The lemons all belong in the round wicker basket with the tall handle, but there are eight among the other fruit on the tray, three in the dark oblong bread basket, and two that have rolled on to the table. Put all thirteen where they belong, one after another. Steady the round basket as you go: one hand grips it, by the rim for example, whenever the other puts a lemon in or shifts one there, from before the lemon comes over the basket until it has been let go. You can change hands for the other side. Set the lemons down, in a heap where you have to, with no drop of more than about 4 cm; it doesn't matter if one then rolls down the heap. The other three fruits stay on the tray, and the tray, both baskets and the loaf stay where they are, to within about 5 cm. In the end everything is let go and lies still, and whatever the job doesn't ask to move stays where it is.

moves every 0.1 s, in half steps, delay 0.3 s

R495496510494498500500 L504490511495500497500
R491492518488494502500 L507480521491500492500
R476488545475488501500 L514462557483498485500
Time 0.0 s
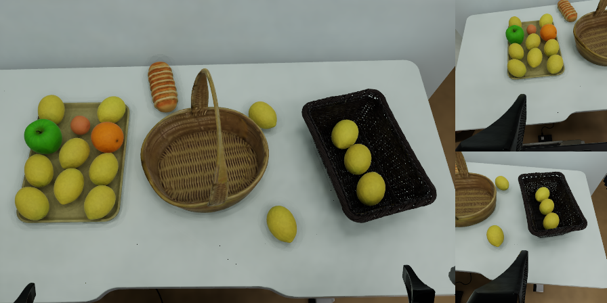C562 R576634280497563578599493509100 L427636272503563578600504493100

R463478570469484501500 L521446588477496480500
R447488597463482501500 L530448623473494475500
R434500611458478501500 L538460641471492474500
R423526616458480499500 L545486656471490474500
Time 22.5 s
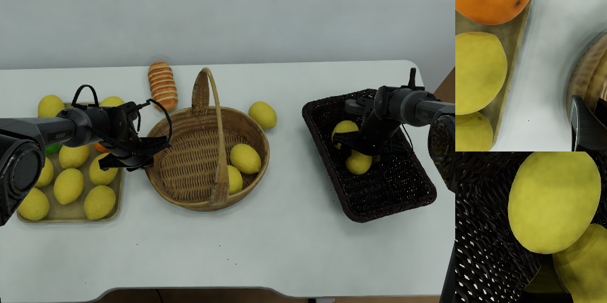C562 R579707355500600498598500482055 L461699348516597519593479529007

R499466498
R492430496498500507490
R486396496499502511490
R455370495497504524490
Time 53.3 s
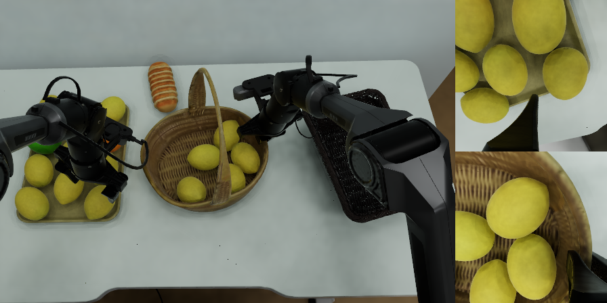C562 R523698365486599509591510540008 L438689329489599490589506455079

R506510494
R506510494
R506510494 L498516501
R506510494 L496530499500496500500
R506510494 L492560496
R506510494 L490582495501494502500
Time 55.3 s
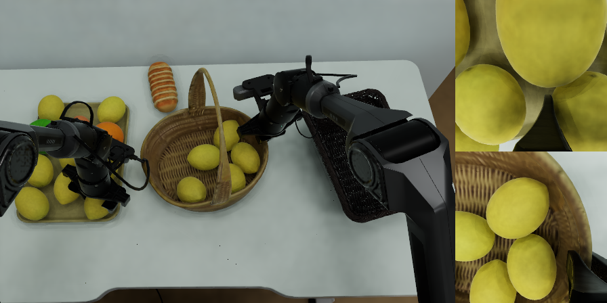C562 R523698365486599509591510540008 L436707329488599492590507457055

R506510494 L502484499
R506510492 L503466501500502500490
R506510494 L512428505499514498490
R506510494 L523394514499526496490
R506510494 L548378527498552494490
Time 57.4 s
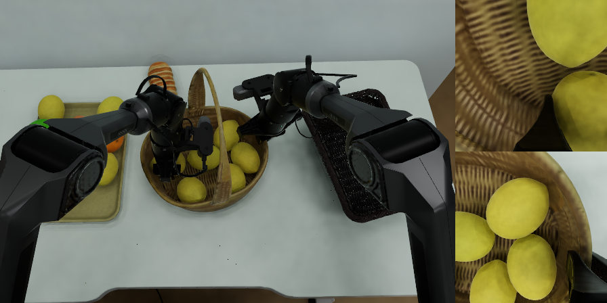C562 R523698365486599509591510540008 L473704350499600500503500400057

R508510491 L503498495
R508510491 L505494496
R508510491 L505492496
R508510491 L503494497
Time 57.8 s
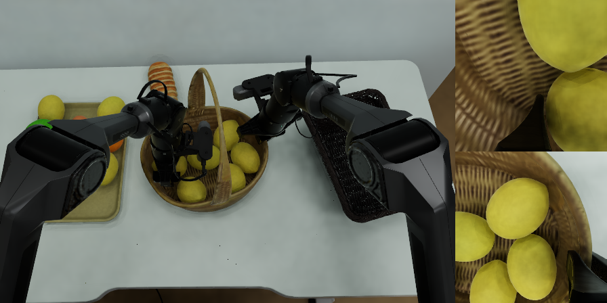C562 R523698365486599509591510540008 L472706348498600499502499400070

R508510491 L504494499
R508510491 L504494501
R508510491 L503494501
R508510491 L503494501
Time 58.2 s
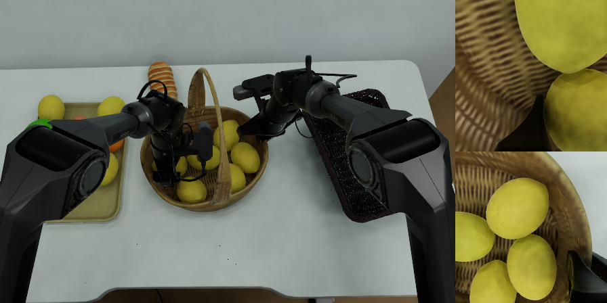C562 R523698365486599509591510540008 L473706348499600498502498400070

R508510491 L501494502
R508510491 L501496502
R508510491 L501496502
R508510491 L501496502
R508510491 L501496502
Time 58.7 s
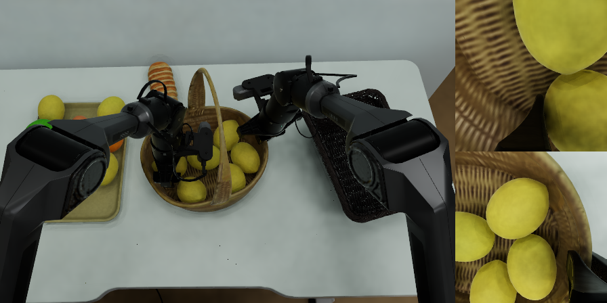C562 R523698365486599509591510540008 L473706348499600498502498400070

R508510491 L501496502
R508510491
R508510491
R508510491
R508510491
R508510491 L500484500
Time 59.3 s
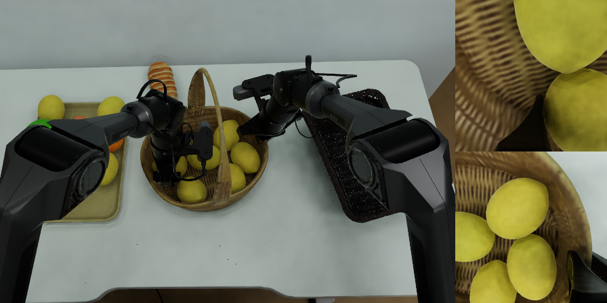C562 R523698365486599509591510540008 L473705348499600498502498400070

R508510491 L503466501500498500500
R508510491 L496434501501484502500
R508510491 L492408500503472501500
R508510491 L476396497505448503500
R508510491 L459396496506428505500
R508510491 L431414494506416505500
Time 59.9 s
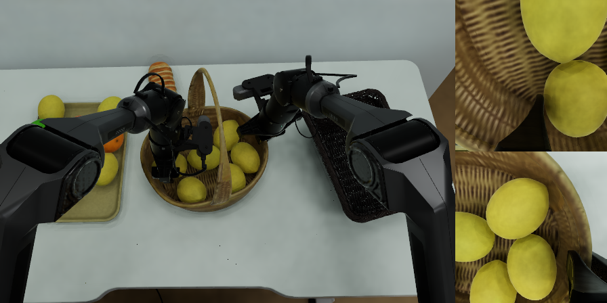C562 R523698365486599509591510540008 L472694348499600499511499401070

R508510491 L408432489504410507500
R508510491 L383454489505410509506
R508510491 L373466490505410509506
R508510491497500499504 L376490491507412508507
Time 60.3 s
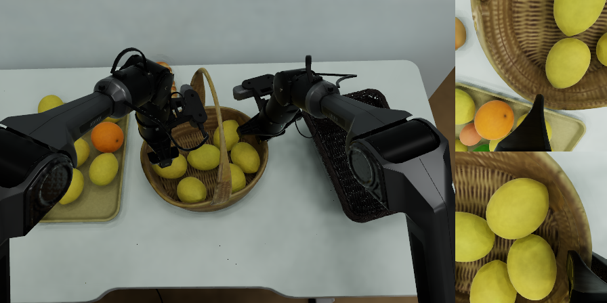C562 R523698365486599509591510540008 L466679348498600503547503412070

R508510491497500499490 L381512494507412508500
R508510491 L407550498507424508500
R508510491 L430578505508436506500
R508510491 L459582509508460504500
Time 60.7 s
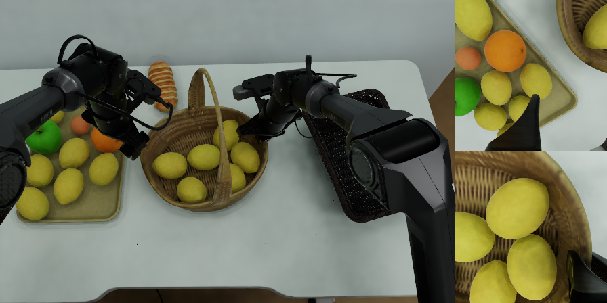C562 R523698365486599509591510540008 L444675346492600502586508450079

R508510491 L477580507505478503500
R508510491 L489556504501492504500
R508510491 L492534502
R508510491497500497504 L494520500
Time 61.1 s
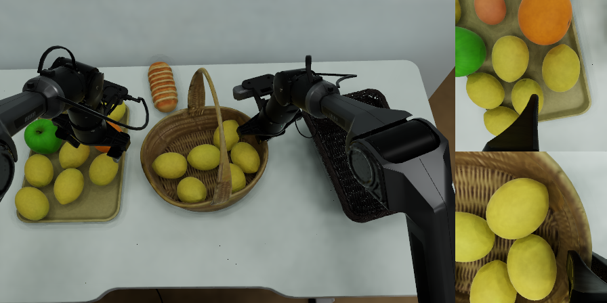C562 R523698365486599509591510540008 L438684347489599503595511471079

R508510491497500497490 L494516500
R508510491 L494516500
R508510491497500497504 L496516499
R508510491497500497490 L496514499
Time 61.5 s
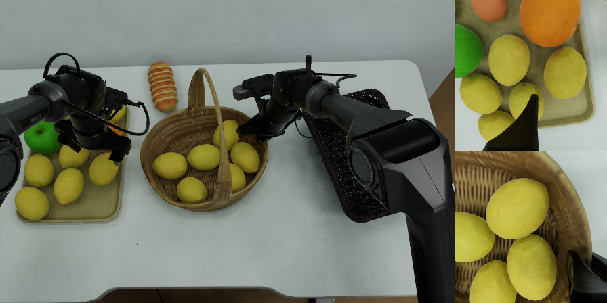C562 R523698365486599509591510540008 L438686347489599503595512472079

R508510491 L497510497
R508510491497500497504 L497506499
R508510491
R508510491497500497490
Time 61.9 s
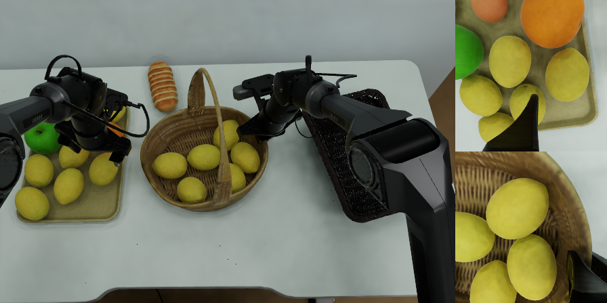C562 R523698365486599509591510540008 L437688347488599504595513472079

R508510491
R508510491
R508510491 L498516501
R508510491 L498530501500504500500
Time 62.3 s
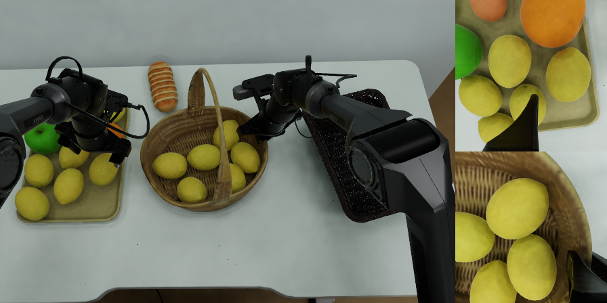C562 R523698365486599509591510540008 L437689347488599503595513472079

R508510491497500497504 L497558503
R508510491497500497490 L495580504
R508510491 L493578504
R508510491 L493568504
R508510491497500497504 L495546506
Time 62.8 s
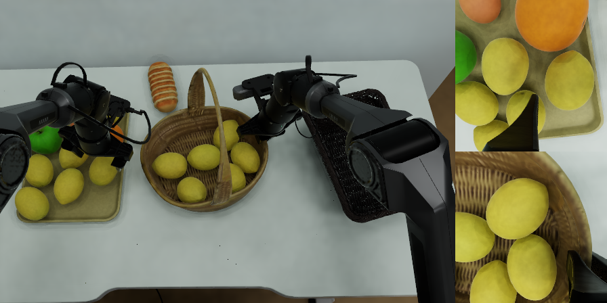C562 R523698365486599509591510540008 L437696347488599503595513470079

R508510491 L497532505
R508510491497500497490 L499518504502502499461
R508510491 L499508504502502499461
R508510491 L499502504502502499474
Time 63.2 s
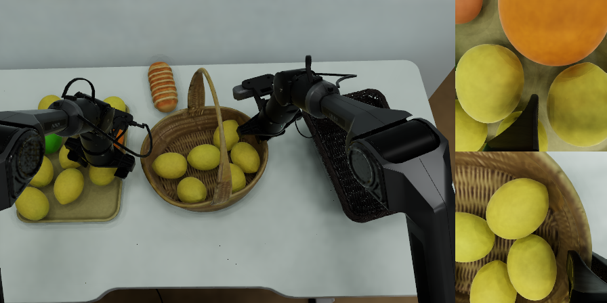C562 R523698365486599509591510540008 L436706347488599503594512470079

R508510491497500497504 L499502503500502500484
R508510491 L499500503500500500485
R508510491497500497490 L499500503500500500485
R508510491
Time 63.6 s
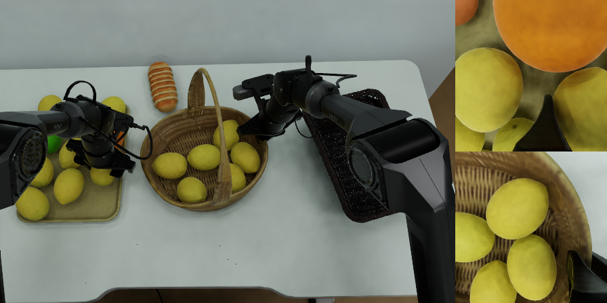C562 R523698365486599509591510540008 L436707348488599504594512469055

R508510491
R508510491
R508510491
R508510491497500497504 L500482500
R508510491497500497490 L502466499502502499490
R508510491 L515428500509508501490
R508510491497500497504 L526390502517512501490
R508510491 L558374511532524502490
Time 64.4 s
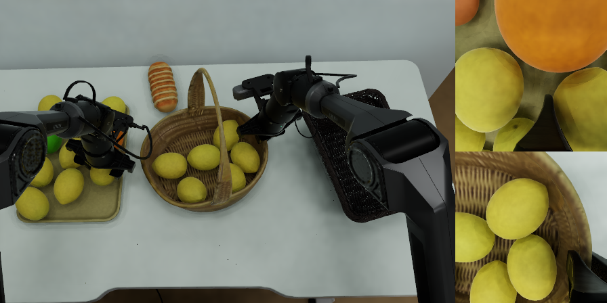C562 R523698365486599509591510540008 L436707348488599504594512469055

R508510491497500497490 L590376520546536506490
R508510491 L619404532551538509490
R508510491 L634430546554538510490
R508510491497500497504 L639476557544532513490
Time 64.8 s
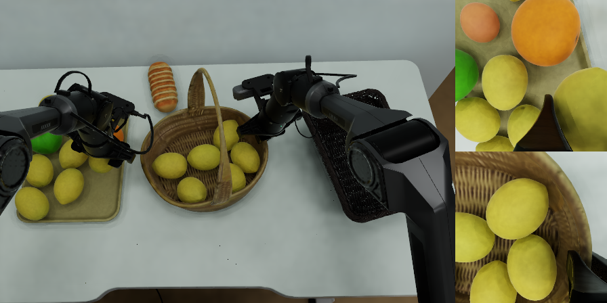C562 R523698365486599509591510540008 L442690350488597519590519461055

R510510491 L637510562536526516490
R508510491497500497490 L608546556525516513490
R508510491 L578566547516510512490
R508510491497500497504 L539562532509504508490
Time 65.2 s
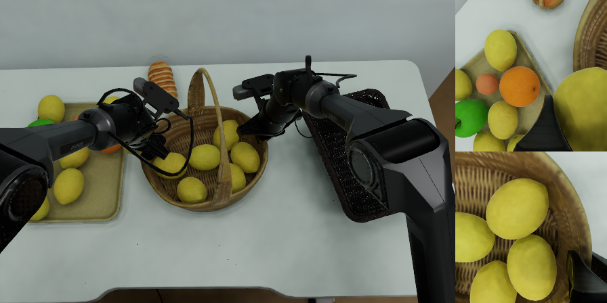C562 R523698365486599509591510540008 L463685359487588546578537450055

R508510491 L520550525508500504490
R508510491497500497490 L511530515
R508510491 L511516513
R510510491497500497504 L509506510503500497516
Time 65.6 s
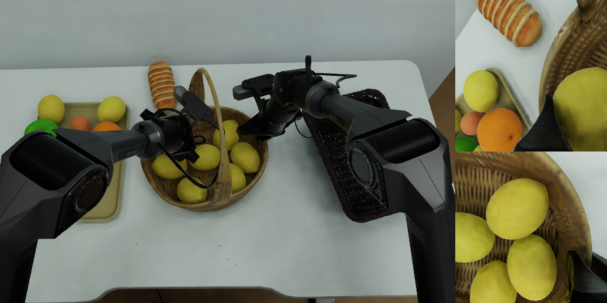C562 R523698365486599509591510540008 L472698364484585551573545449055

R510510491 L506502506501500497516
R508510491497500497490 L503496503501500497512
R509510489 L501494504
R509510489 L501494504
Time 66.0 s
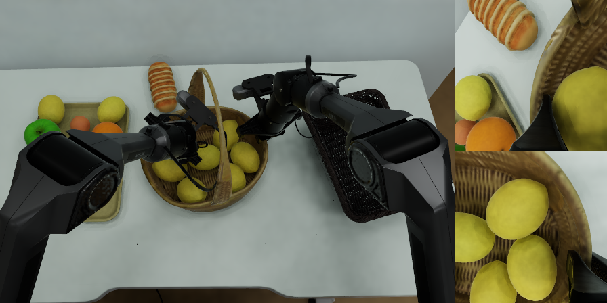C562 R523698365485598510591509540008 L474701365485584552573545448069

R509510489495500497504 L499494504
R509510489 L499494504
R509510489495500497490 L499494504
R509510489 L501494504
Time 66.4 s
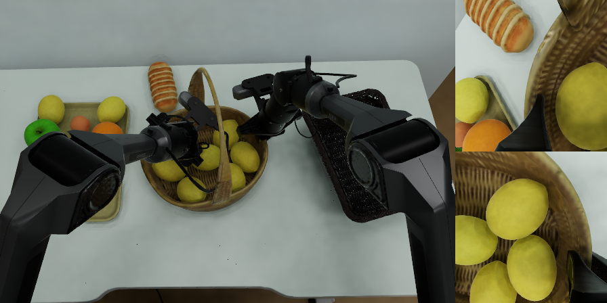C562 R523698365485598510591509540008 L474701365486584552573545448069

R509510489495500497504 L501494504
R509510489 L501496504
R509510489495500497490 L501496502
R509510489
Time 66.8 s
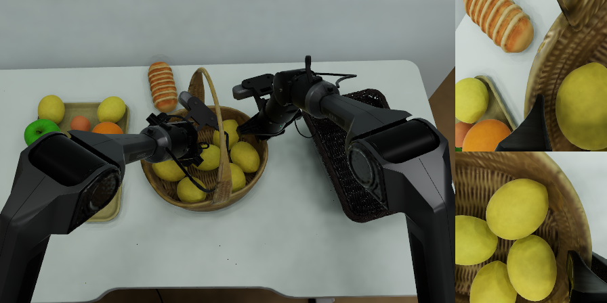C562 R523698365485598510591509540008 L474700366486584553573545448070

R509510489495500497504
R509510489 L501486496
R509510489495500497490 L501472491
R509510489 L499452484
